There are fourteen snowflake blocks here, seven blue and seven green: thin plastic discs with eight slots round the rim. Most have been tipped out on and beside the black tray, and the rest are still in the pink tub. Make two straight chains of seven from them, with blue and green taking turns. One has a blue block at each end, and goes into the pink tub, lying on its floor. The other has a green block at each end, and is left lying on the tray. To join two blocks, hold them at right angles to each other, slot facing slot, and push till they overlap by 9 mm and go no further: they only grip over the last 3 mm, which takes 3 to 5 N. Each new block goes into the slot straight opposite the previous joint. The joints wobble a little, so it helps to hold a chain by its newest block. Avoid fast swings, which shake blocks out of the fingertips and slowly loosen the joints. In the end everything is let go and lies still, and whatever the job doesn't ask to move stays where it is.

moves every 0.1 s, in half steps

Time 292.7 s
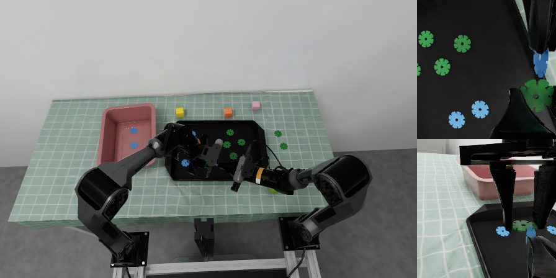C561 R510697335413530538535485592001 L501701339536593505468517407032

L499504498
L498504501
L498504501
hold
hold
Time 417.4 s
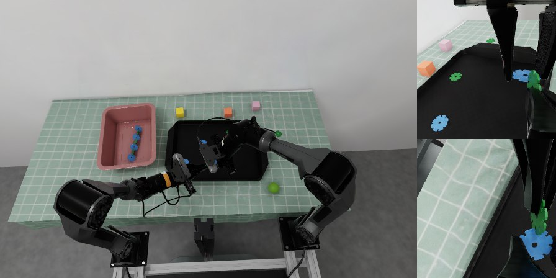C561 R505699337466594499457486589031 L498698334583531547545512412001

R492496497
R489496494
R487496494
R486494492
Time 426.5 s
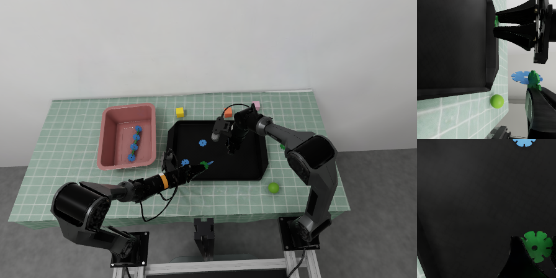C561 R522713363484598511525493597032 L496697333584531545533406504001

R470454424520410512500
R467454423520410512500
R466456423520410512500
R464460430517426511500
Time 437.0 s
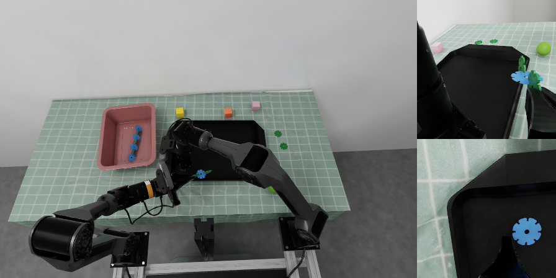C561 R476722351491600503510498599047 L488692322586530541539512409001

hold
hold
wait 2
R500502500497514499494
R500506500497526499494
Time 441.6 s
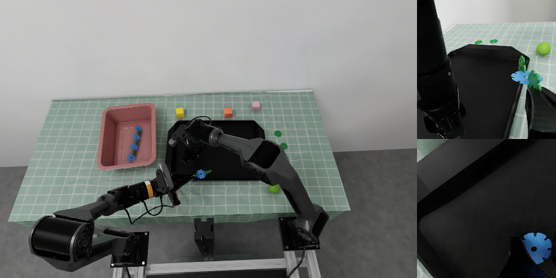C561 R487722359488599511553497585031 L488692322586530541539512409001

R596432536529418519500 L505502507500498500500
R599434517528414517500 L510504515500496500500
R600436491527414515500 L517508526503494501500
R598438470525412514500 L522512534503492501500
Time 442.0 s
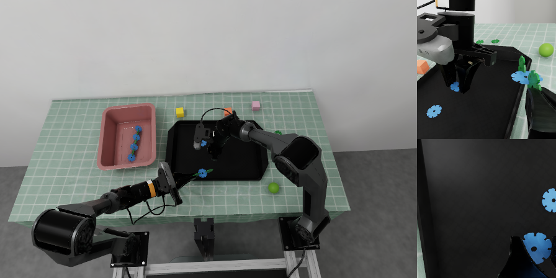C561 R505714360474596513508489599031 L489694324586530542541510409001

R588442446522412513500 L523512543503492503500
R582444429521410511500 L525510546503492503500
R556452429514428508500 L522508539503492503500
R533458431506446504500 L519508533503494503500
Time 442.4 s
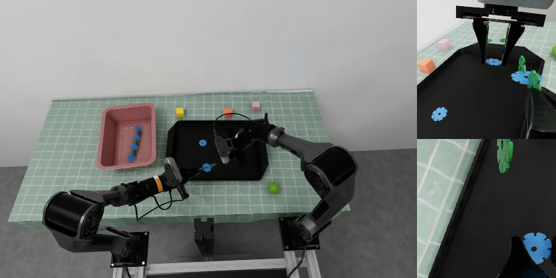C561 R518707350464593508464479591031 L493696330584530546545510411001

R506468448496470500500 L511504523
R491474465491484499500 L508500514
R488480481493494498500 L505498507
R490480491 L504498505
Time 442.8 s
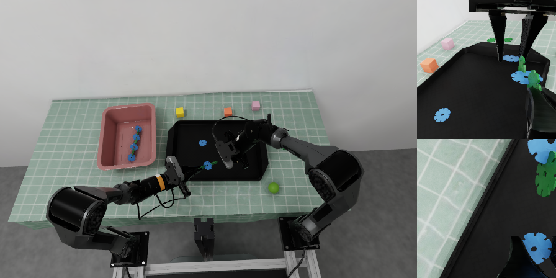C561 R518705345465594502456482588031 L494696332583530547546511412001

R496486495 L504498505
R499488496 L504498505
R499488496 L503498503
R498488494
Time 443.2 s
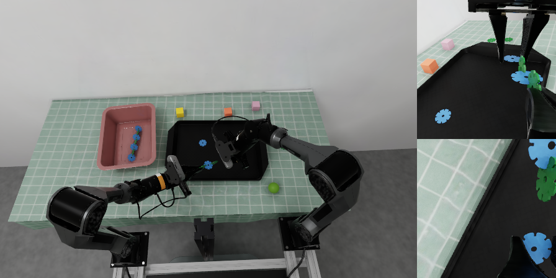C561 R518705344465594502456482588031 L494696332583531547546512412001

R497490497
R497490499
R498492501
R500494500
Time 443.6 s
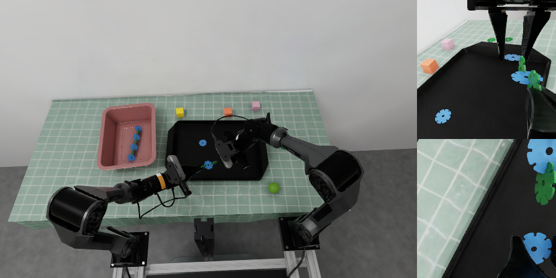C561 R517704344465594501456483588031 L494696332583531547546512412001

hold
hold
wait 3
R497500497497502503500
R491498493496506506500
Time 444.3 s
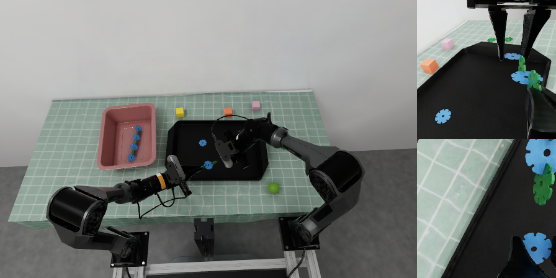C561 R517703344465594501456482588031 L494696332583531547546512412001

R487496490497506508500
R484494487497508508500
R484496487496506506500
R483498489494504502500
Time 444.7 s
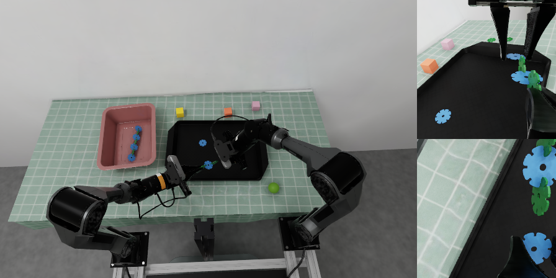C561 R515702342462593500459483589031 L494696332583531547546512412001

R484500491
R485500495
R488500496496502500500
R490502497
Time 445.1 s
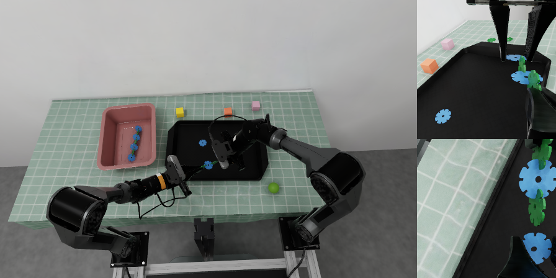C561 R513701342461592500460483590031 L494696332583531547546512412001

R495504498
R497508499
R497510499
R497508499
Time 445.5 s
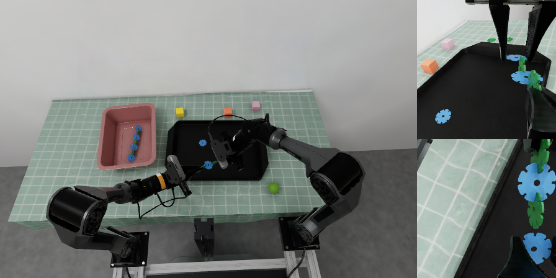C561 R513701341462592500460484590031 L494696332583531547546512412001

R497508499
R500506500
R500504500
hold
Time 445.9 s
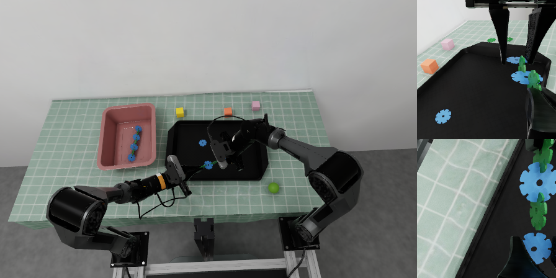C561 R513702341462593499460485590031 L494696332583531547546512412001

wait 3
R497500499
R495498498497498499500
R495498498
R494498496
R496500495
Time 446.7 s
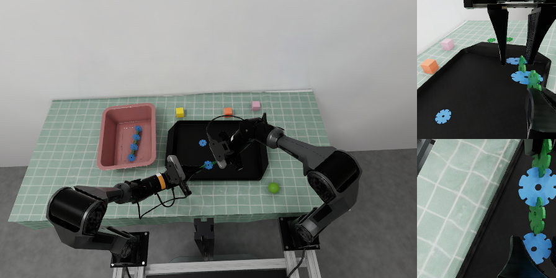C561 R512701341462593498459486590031 L494696332583531547546512412001

R497500497
R497498497
R497498499
hold
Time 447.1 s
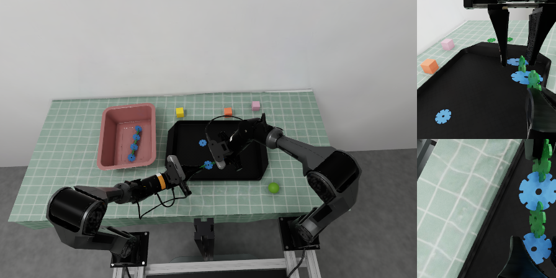C561 R511701341462593497459486590031 L494696332583531547546512412001

hold
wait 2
R495500498
R491498495
R489496494
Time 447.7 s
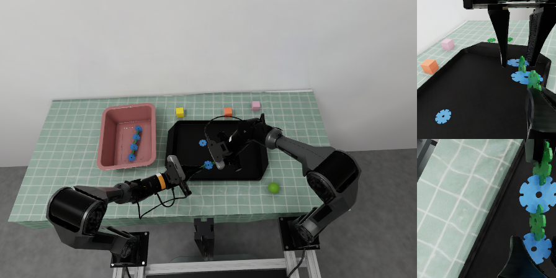C561 R510701340463593498459486590031 L494696332583531547546512412001

R487496494
R487496494
R486494492
R489494494
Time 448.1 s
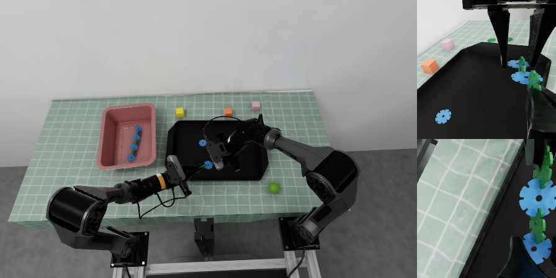C561 R510701340464593498459486590031 L494696332583531547546512412001

R489494494
R489494494
R489494494
R490494495
R490496495
R491496495
R491496495
R495496498
R497498499
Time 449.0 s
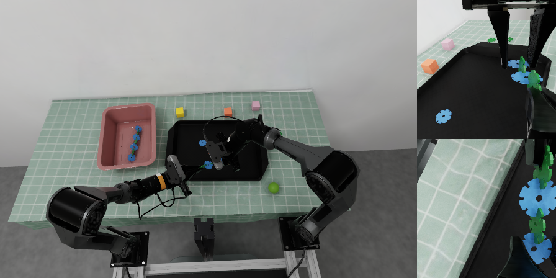C561 R510701340464593498459486590031 L494696332583531547546512412001

R497498499499500503517
R497498499499500503517
R500498500498500501510
R509502505
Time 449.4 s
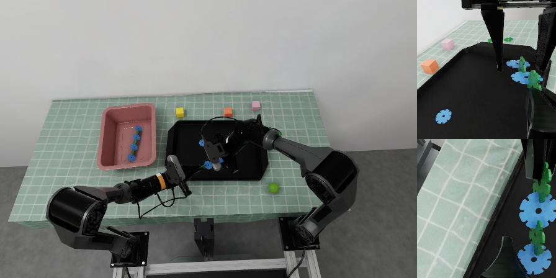C561 R508700338462593497459486590047 L494696332583531547546512412001

R512504508
R514506508
R538500520
R562494527
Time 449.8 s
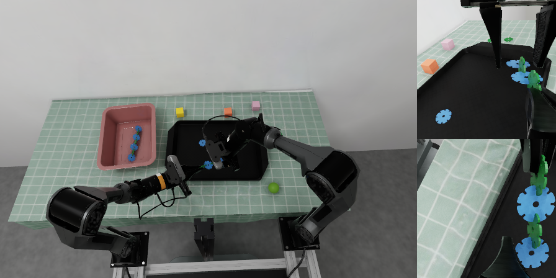C561 R510700340463593497459487590047 L494696332583531547546512412001

R577500532500500496500 L500500500483494489500
R580506529502502493500 L497500499464488480500
R605520538500504485500 L497500499439480466500
R630528548502506478500 L495500498420472456500
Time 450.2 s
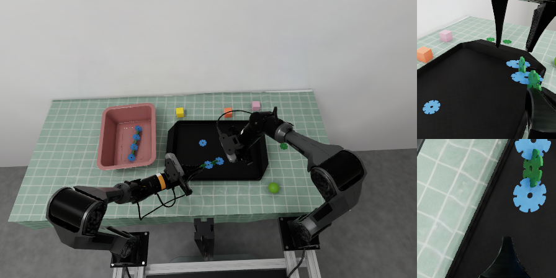C561 R524701347466594498461488592047 L494696332583531546552489415001

R650534555502506471500 L495500498412470451500
R655538555501506470500 L493502498409468450500
R655544555499506470500 L490502497407468450500
R655546555499506470500 L488504496406468451500
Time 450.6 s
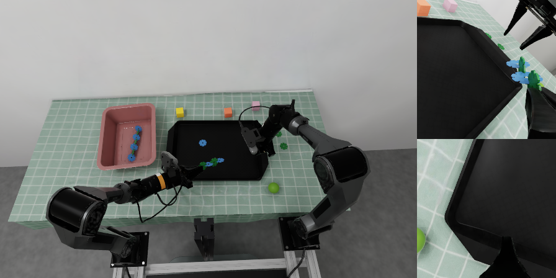C561 R548707357481598500465494593047 L494695332584530546553437443001

R652546559501508470500 L486506497406466451500
R653546560501508470500 L489508494406468453500
R636550556502506473500 L490508491419474459500
R622552553504504477500 L491506493430478465500
